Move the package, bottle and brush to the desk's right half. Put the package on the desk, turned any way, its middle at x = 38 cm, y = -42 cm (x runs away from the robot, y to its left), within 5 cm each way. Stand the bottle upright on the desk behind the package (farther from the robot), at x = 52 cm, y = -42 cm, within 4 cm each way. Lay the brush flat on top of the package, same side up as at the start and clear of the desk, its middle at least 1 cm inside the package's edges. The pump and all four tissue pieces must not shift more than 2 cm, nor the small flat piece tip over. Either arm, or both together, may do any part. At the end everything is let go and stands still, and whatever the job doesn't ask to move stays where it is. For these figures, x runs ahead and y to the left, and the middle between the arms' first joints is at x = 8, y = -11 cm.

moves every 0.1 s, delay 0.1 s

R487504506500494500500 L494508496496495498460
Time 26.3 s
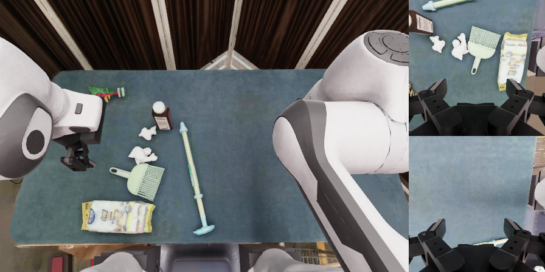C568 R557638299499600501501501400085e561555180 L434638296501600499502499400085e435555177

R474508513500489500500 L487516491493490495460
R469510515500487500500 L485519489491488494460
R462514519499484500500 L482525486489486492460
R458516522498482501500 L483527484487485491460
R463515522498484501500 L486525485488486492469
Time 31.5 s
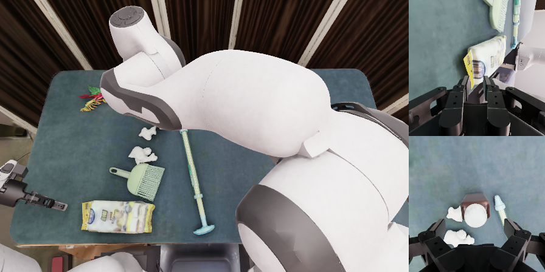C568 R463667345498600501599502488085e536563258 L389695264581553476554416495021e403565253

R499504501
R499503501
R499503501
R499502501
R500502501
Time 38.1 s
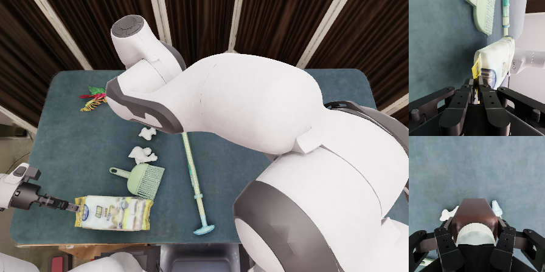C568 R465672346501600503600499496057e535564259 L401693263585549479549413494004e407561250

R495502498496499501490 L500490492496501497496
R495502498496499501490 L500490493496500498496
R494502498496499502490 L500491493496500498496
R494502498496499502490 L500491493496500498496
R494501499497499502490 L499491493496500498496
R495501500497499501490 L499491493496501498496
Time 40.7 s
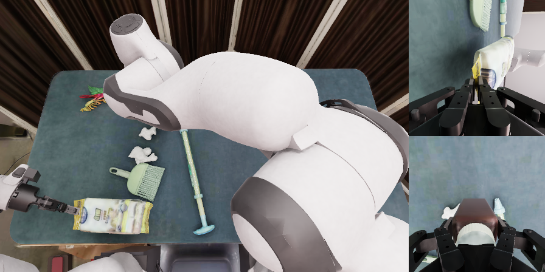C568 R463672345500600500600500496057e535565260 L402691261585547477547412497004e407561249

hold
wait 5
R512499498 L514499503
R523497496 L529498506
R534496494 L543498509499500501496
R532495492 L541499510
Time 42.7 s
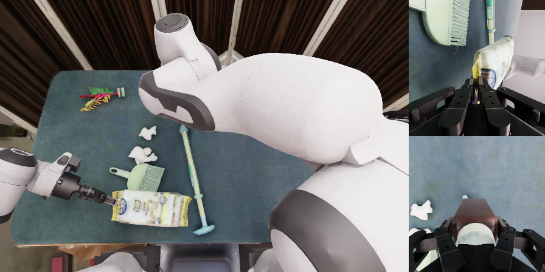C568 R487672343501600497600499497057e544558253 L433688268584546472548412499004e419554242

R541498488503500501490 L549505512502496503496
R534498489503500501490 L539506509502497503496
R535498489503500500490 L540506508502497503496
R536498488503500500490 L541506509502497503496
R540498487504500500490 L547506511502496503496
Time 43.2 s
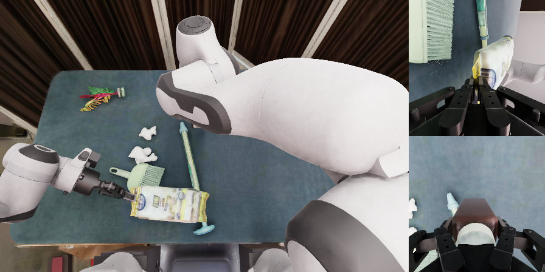C568 R500672341501600497600499497057e548555248 L449688271584546473548412499004e424552240

R533498488504501501490 L538506508502497504496
R535498488504501501490 L539506507501497504496
R536498487503500501490 L540506508501497504496
R540498487503500500490 L545506510502496503496
R532498489503500500490 L536507507502497503496
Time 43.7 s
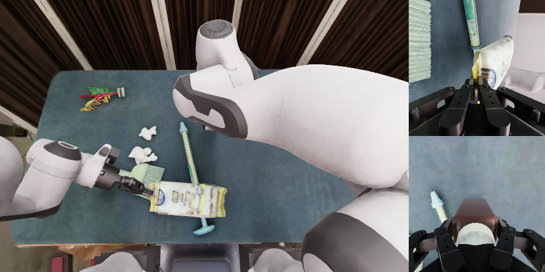C568 R510673339500600497600500497057e551553245 L462688275584546473548412499004e428552240

R534498489504501500490 L537507507501497503496
R534498488504500501490 L539508508501497503496
R539499487503500501490 L544508510501497503496
R532498488503500501490 L535509507501497504496
R534498488503501500490 L536510507501497504496
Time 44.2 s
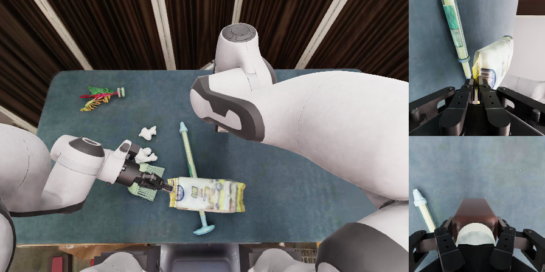C568 R523674337500600497600500497057e553551241 L479687278584546473548412499004e433552240

R534498488504501500490 L538510509501497503496
R538499487504500500490 L543511512501497503496
R531499488504500500490 L534511510501497503496
R533499488503500500490 L536513511500498503496
R534499488503500501490 L538514512500497503496
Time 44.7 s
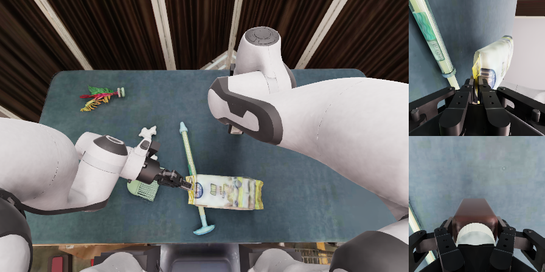C568 R533674336500600497600499497057e555550238 L491687280584547474548412498004e438552241

R537499487503500501490 L543516514500497503496
R530499488504501501490 L535516511500497503496
R532499488504501500490 L537516511500498503496
R532499487504500500490 L539516512499497503496
R536499487503500500490 L544516514500497503496
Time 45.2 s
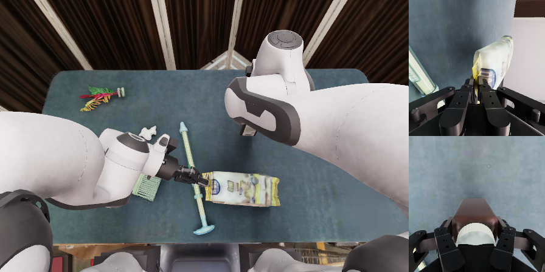C568 R544675334500600497600500497057e557550236 L504688283584547474548412498004e442553243

R530498488503500500490 L535516512500497503496
R532499488503500500490 L537516511500497503496
R533499488503500500490 L539516512499497503496
R536500487504500500490 L544516514499497503496
R529499489504500500490 L536515512499497503496
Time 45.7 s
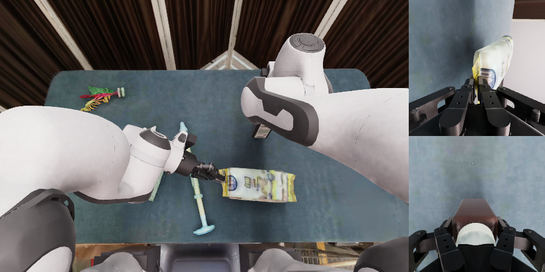C568 R556675332500600497600500497057e559549234 L520688286584547474549413498004e447555247

R530501488504500500490 L539516512500497503496
R531502488503500500490 L540517512500496502496
R535503487503500500490 L545517513500496502496
R528502488503500500490 L536517511499497503496
R523508490503500499490 L535525510499497503496
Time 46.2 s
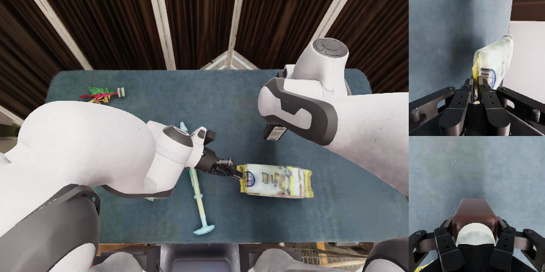C568 R567676330499600497600501497057e561549233 L533688289584547474548413498004e451558250

R517513491503500499490 L532530510499496503496
R513516492503500499490 L530534510500496502496
R511516493 L525532508500496502496
R509517494 L519533507500497502496
R507516496 L513532506501497502496
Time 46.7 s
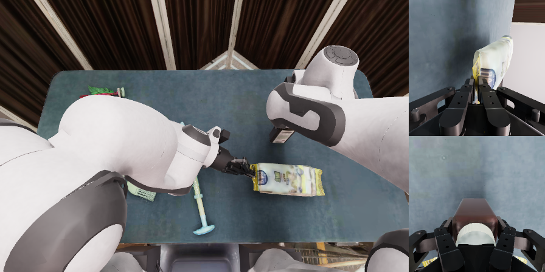C568 R572680329499600498600501496057e562549234 L544694291584547473549413499004e457563257

R506515497 L510531505501497502496
R505513497 L508529504502497502496
R505512497 L507527503502497502496
R504511497 L507525503502497502496
R504510497 L506524502502497502496
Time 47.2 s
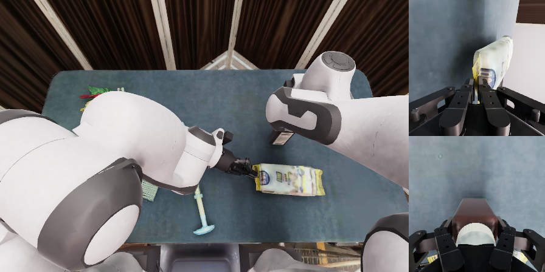C568 R573684329499600498600500496057e562550237 L546699292584547473549413500004e459567261

R504508496 L505521502502497502496
R504508496 L505520502502498502496
R504509496 L504520502502498502496
R504507497 L504518502502498502496
R504506497 L503517501502497502496
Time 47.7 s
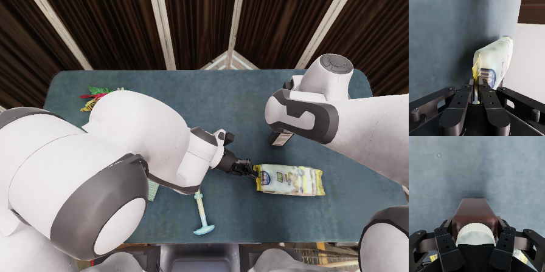C568 R573685329500600498600500496057e562550238 L547701292584547473549413500004e460569263

R504505497 L502516501502497502496
R504504497 L501515501502497502496
R504503497 L501515501502498502496
R504503497 L501514501502498502496
R504503497 L501514501502498502496
R504503497 L501514501502498502496
R504503497 L501514500502498502496
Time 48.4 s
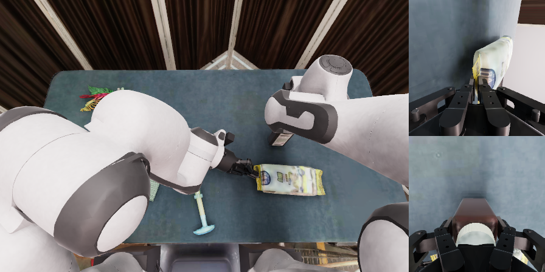C568 R573686329500600498600500496057e563550238 L548702292584547474549413500004e460570264

R503503496 L501515500502498502496
R502502496 L501513500501498502496
R500500497 L501511500501498502496
L501509501501498502496
L501508501
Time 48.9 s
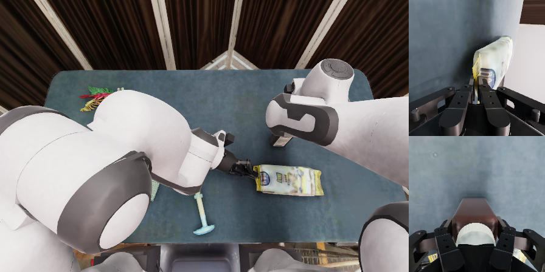C568 R574687328500600499600500496057e563550238 L547703292584548474549413499004e461570264

L501508501
L501508500
R499499499 L501508500
R499499499 L501507500
R499499499 L501506500
R499499499 L501506500
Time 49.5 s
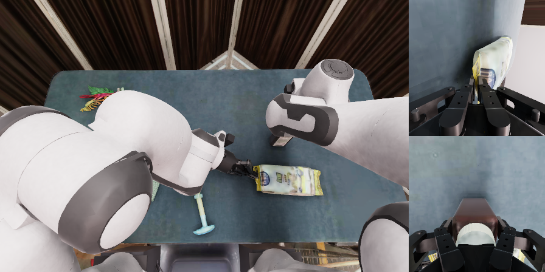C568 R574687328500600500600500496057e563550238 L547704292584549475550414499004e461570264

R499499499 L501505500
R499499499 L501505500
R499499499 L501505500
R499499499 L501505501
L501505501
L501505500
L501504500
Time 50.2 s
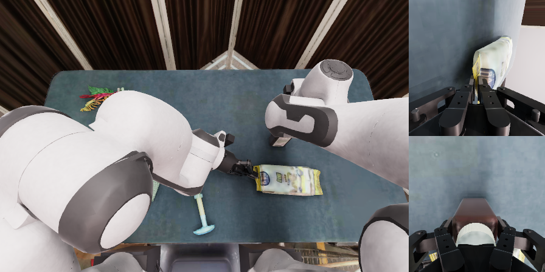C568 R573687328500600500600500497057e563550238 L548704292583549475551414500004e461570264

L501504500
L500504500
L500504500
L500503500
L500503500
L500503501
L500503501
L500503501
L500503500
L500503500
L500503500
L500503500
R500500500500500500528 L500504500500499501517
R500500500500500500528 L500504500501499502517
R500500500500500500528 L500505500501500502516
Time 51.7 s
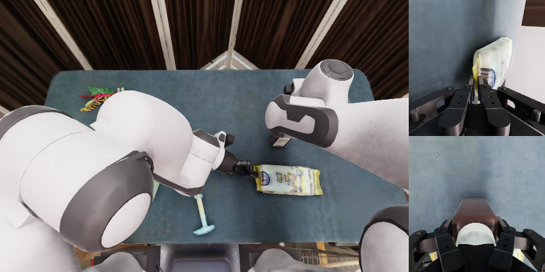C568 R574687328500600500600500497064e563550238 L548705292584549476551414500015e461571264

R500500500500500500521 L500504499501500503506
R500492499500500500513 L488501503
R500483499 L476498507
R500464498 L468475510501501508500
R500446498 L462452511503502515500
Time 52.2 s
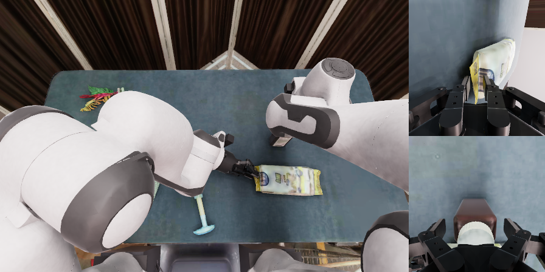C568 R574684328500600501600500497085e563550235 L546706294583552477553415499021e461569263

R507433498 L454439507505505519521
R513428499 L449433503508507520521
R526442497 L447448496509510516518
R537458496 L446468490509512512509
R544474495 L449485488508514508500
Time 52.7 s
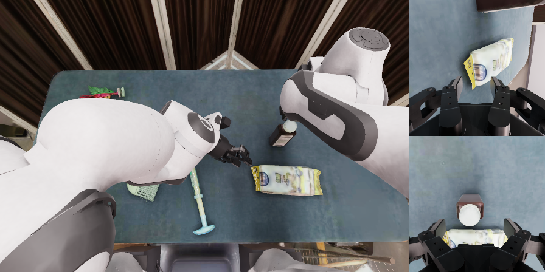C568 R579660328501600502600499495085e562547221 L533688300569568476566427484042e454558249

R547483496 L449497486507515507500
R548485498497498501500 L450501487507516505500
R546484499498498501500 L450501488508517503500
R546483500498498501500 L450499488508517503500
R546483501498497501500 L449498488508518502500
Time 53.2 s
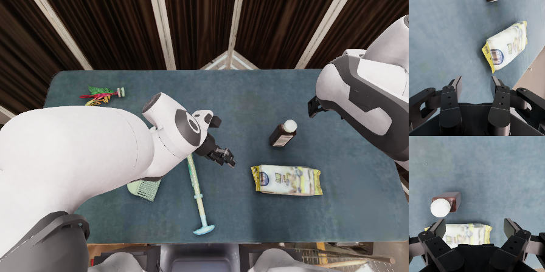C568 R596653326500600502600500494085e564547217 L519689299560576474566435463042e450554243

R546483501498497501500 L450496488507518503500
R533489502498497501500 L447496487508519503500
R520496504498497500500 L443497487509520503500
R508502505497497500500 L452496487507517502500
R502505506497497500500 L450496486508518502500
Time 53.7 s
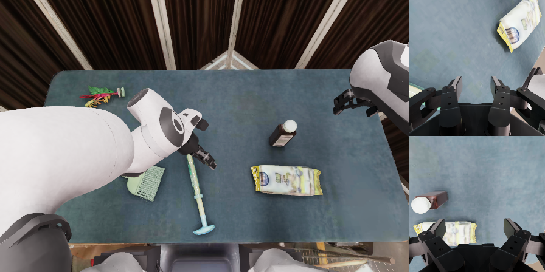C568 R607648325500600503600500494085e565547217 L505691299552581472559442444042e447553241

R501505506497497501500 L448497486508519503500
R501504506497497501500 L454496486507517503500
R501503506497497501500 L450497486508517503500
R501503506498497501500 L447497487509518503500
R501503506498497501500 L453497487507516503500
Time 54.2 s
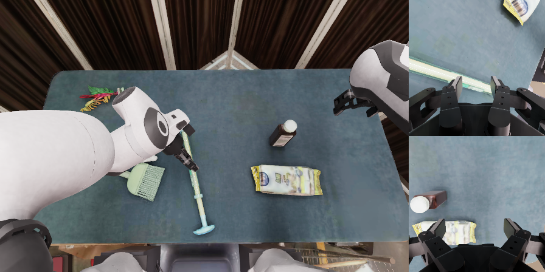C568 R607648324500600502600500494085e565547218 L489692299544586472545452425042e443551238

R501503506498497501500 L450498488508517503500
R501503506498497501500 L448499488510518504500
R501503506498497501500 L454499488509515504500
R501503506498497501500 L451500489510516504500
R500503506 L448500489511518504500
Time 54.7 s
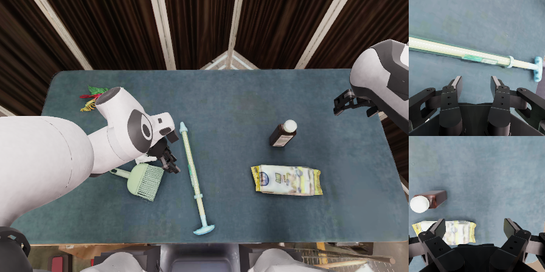C568 R608648325500600501600500496085e565547218 L475693298537589474530463412042e440550234

R500503505 L454500489509515504500
R499502503 L451500489510516504500
R499501502 L448501489511518504500
L454500489509515504500
L452500488510516504500
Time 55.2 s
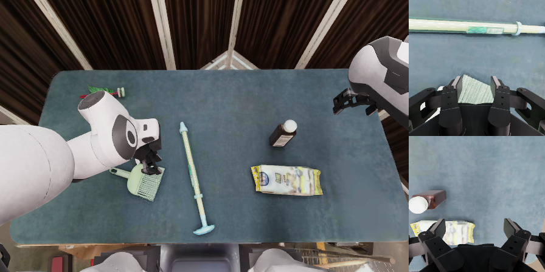C568 R608649326501600500600499497085e566547221 L460694298529594480512475404042e438549231

L449501489511518504500
L456500489510515504500
L455500488510516504500
L457500488509515503500
L458500488509515503500
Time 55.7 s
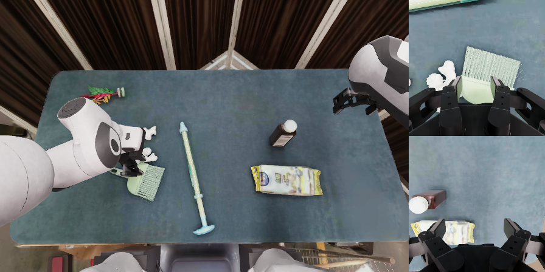C568 R608649326500600500600500497085e566547221 L447695298523596486496487401042e435548228

L468499488506511503500
L472499488505510503500
L476499488505509503500
L477499489505508502500
L478499488504507502500
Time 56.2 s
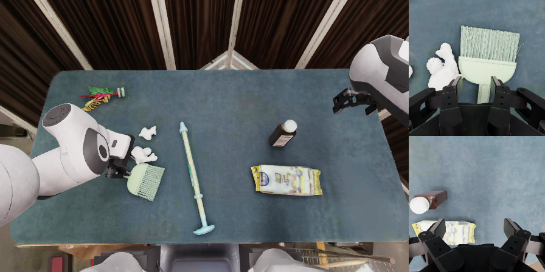C568 R608649326500600500600500497085e566547221 L438696298520598491482495402042e434548226

L480499488503506502500
L482499488503506502500
L483499489503505502500
L484499489503505502500
L485498488502504502500
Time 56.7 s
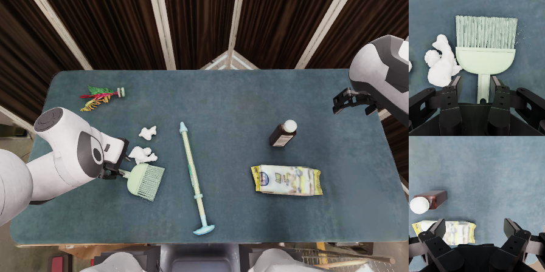C568 R607649326500600500600500497085e566547221 L433696298518598494476499403042e433548226

L488498488502503502500
L490498488
L492498488
L493498488
L494498489
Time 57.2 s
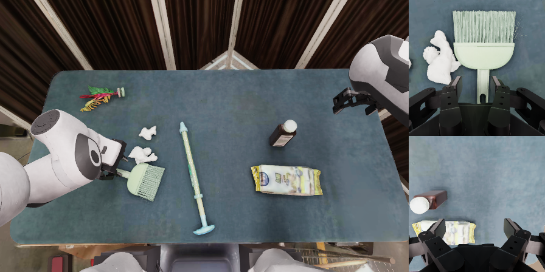C568 R607649326500600500600500497085e566547221 L431696298518598496474500404042e433548225

L494498489
L495497490
L495498492
L496498493
L496498493
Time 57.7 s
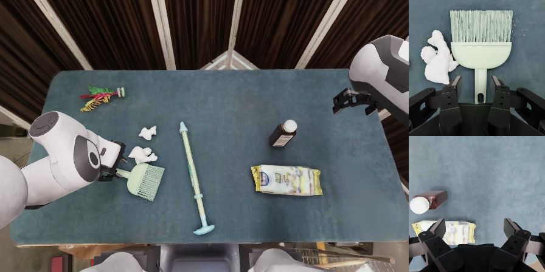C568 R607649326500600500600500497085e566547221 L430696297517598496473500404042e432548224

L496499493
L496499493
L496499493
L496499493
L496499493
L497499494
L498498496
L499498498
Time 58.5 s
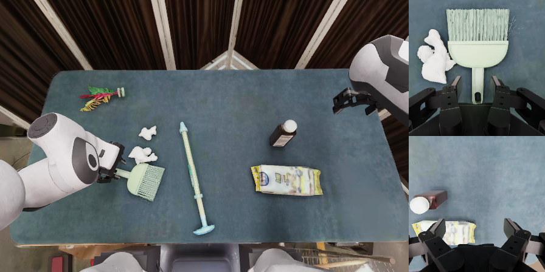C568 R607649326500600500600500497085e566547221 L429696295517599495472500404042e432547223

hold
hold
hold
hold
hold
L501512501
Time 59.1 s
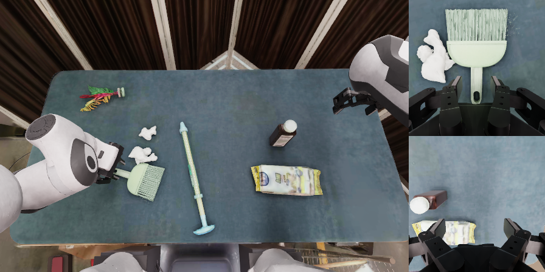C568 R607649326500600500600500497085e566547221 L429696295516599496472501404042e432547222

L502521501
L502528501
L504526501
L504526502
L504524503
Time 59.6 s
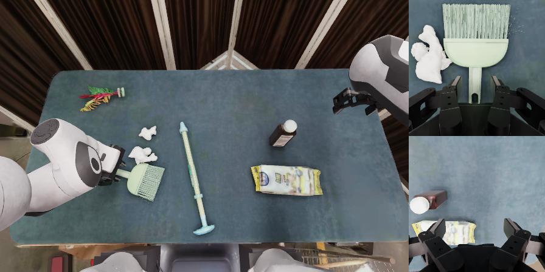C568 R607649326500600500600500497085e566547221 L429700294516599496474501403042e432548226

L503522505
L503518506
L503516507
L504516507
L505516508
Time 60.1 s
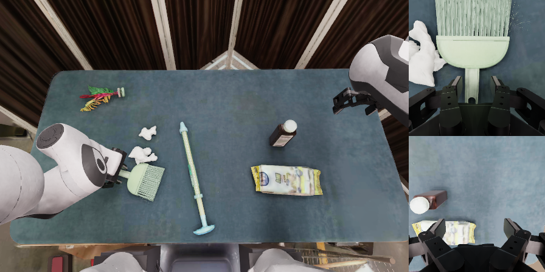C568 R607649326500600500600500497085e566547221 L429705293516599496474500403042e433549233

L505516507
L505515507
L505515507
L505513507
L505511507
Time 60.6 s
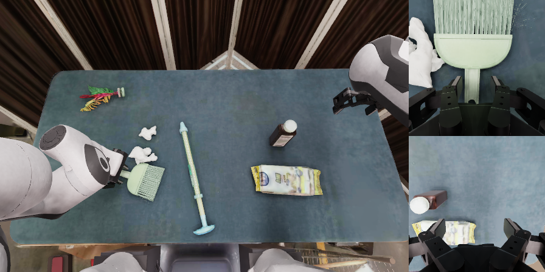C568 R607649326500600500600500497085e566547221 L429708294516599496474500403042e434550236

L505509506
L505508506
L505507506
L505507506
L505507506
L505507506
L505507506
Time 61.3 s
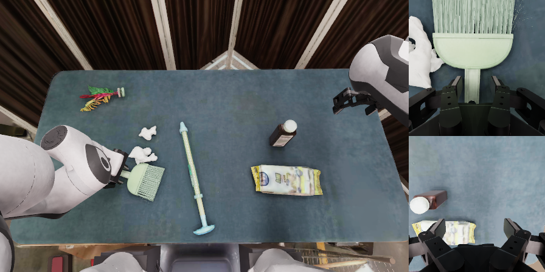C568 R607649326500600500600500497085e566547221 L429708294516599496474500403042e434551238

L504507506
L503506504
L501504502
hold
hold
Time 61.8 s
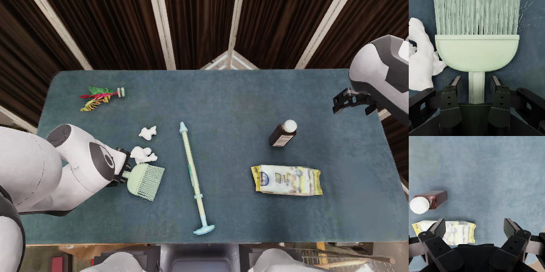C568 R607649326500600500600500497085e566547221 L430710295516599495473500404042e435552241

hold
L500499501500500499460
L500499500500500499460
L500499500500500500461
L500499500499500500471
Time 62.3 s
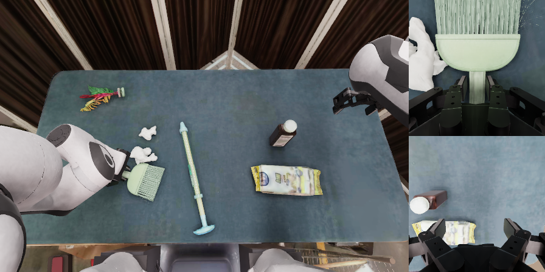C568 R607649326500600500600500497085e566547221 L430710295516599496473500404023e435552241

L500499500499500500478
L500499500499500500478
L500499499499500500478
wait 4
L501490494
L502480490
L503461490
L503442489
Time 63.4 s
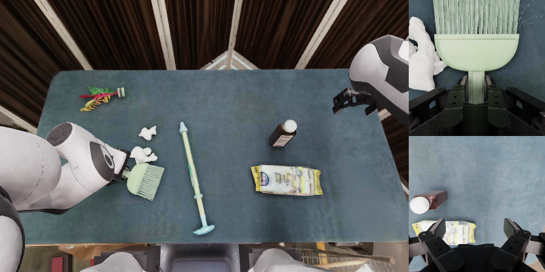C568 R607649326500600500600500497085e566547221 L429708295515599494471499404023e434551237

L504447490501498498490
L502459490502498498490
L500476488501498498490
L499489486
L498495487
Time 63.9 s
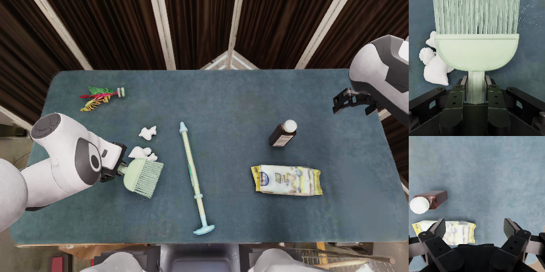C568 R607649326500600500600500497085e566547221 L431696296516599496472501404023e432548223

L498496489
L498496491
L498495492
L498495492
L498495492
L498495492
L498495492
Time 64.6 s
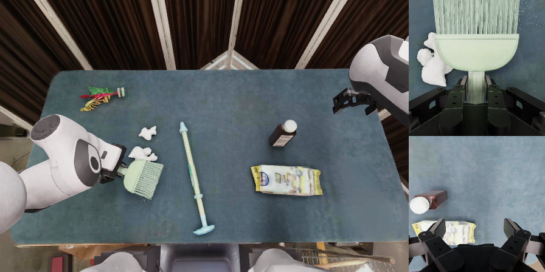C568 R607649326500600500600500497085e566547221 L431696295516599495472500404023e432547222

L498495493
L498495495
L499497497
L500498498
hold
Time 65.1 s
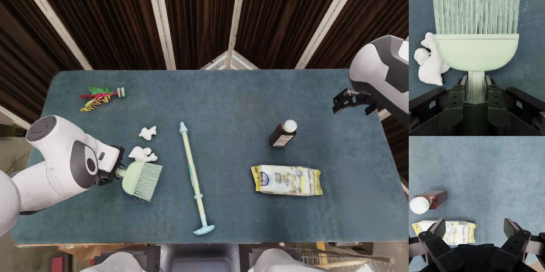C568 R607649326500600500600500497085e566547221 L430695293517598495473500404023e432547220

hold
hold
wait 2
L515500501
L530499501
L545499500
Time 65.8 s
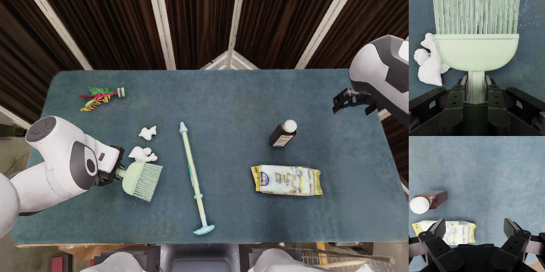C568 R607649326500600500600500497085e566547221 L431695293517598495473500404023e432547219

L542498500
L546498500
L547498501
L551498501502498499490
L543499501502498499490
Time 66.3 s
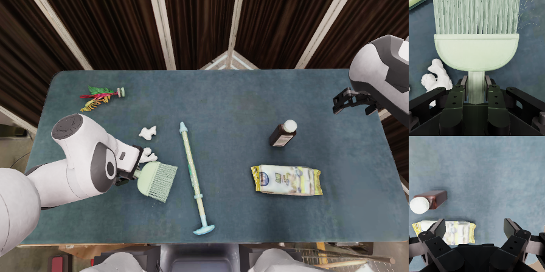C568 R607649326500600500600500497085e566547221 L445694292516599493472498404023e434547218

L544499502502498499490
L546499504503498499490
L551499505503498499490
L543499506503498499490
L545500507503498498490
